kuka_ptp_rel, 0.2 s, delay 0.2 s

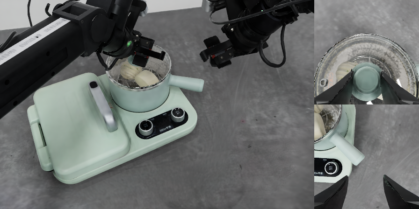R joints 21 89 91 -64 -2 1, 356 -177 218, 39 14 -91, 33 -94 0, 44. L joints -36 116 107 -41 1 0, 445 -10 180, 52 -36 -77, -58 -82 0, 30. Camera -41 33 620, 60 -11 -79, -18 -98 0

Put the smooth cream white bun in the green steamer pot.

R: GRIP(43.9)
L: PTP_REL {A1 -0.03, A2 -0.10, A3 -0.26, A4 0.32, A5 -0.14, A6 -0.05}
L: GRIP(60.1)
